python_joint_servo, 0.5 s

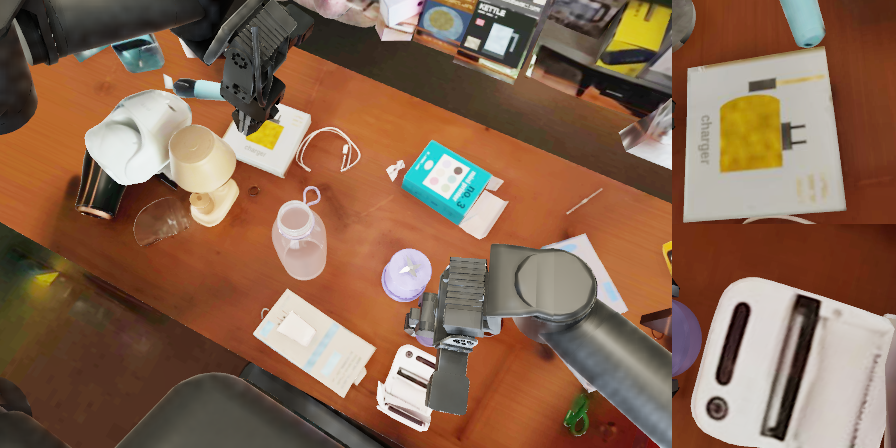R joints -72 -32 99 -97 31 -40 70, 331 -70 18, -4 -1 -100, -36 93 0, 49. L joints -93 48 -111 -68 161 66 72, 450 362 108, -12 24 -96, 2 -97 -24, 4. Camera 169 12 763, 30 18 -94, 53 -85 0
right.servo_j([-1.251, -0.557, 1.723, -1.692, 0.547, -0.694, 1.229])
right.gripper.move(0.049)
left.servo_j([-1.622, 0.831, -1.940, -1.182, 2.811, 1.158, 1.260])
left.gripper.move(0.004)

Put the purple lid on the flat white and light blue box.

right.servo_j([-1.277, -0.574, 1.708, -1.736, 0.496, -0.685, 1.273])
right.gripper.move(0.005)
left.gripper.move(0.003)
